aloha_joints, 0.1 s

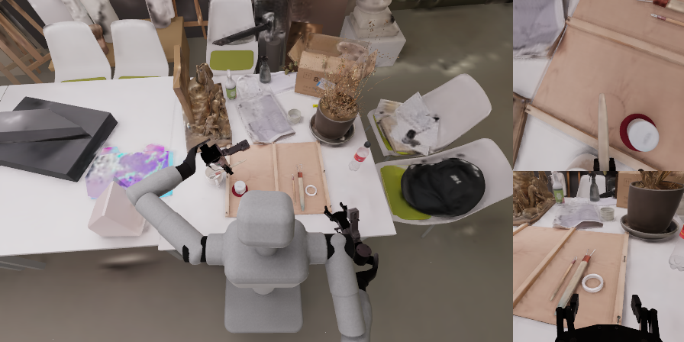R joints -66 9 34 -126 29 -6 33, 249 -336 162, 93 23 -29, 23 -97 -3, 71. L joints -90 50 101 -98 -58 57 -22, 474 171 166, 26 -20 -94, -88 -45 -14, 13. Camera -181 23 1357, 47 0 -88, -1 -100 -1
[-1.568, 0.878, 1.770, -1.712, -1.016, 0.999, -0.388, 0.18, -1.160, 0.156, 0.591, -2.201, 0.500, -0.105, 0.581, 1.00]

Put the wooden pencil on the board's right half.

[-1.654, 0.813, 1.889, -1.726, -0.819, 0.818, -0.595, 0.10, -1.160, 0.156, 0.591, -2.201, 0.500, -0.105, 0.581, 1.00]
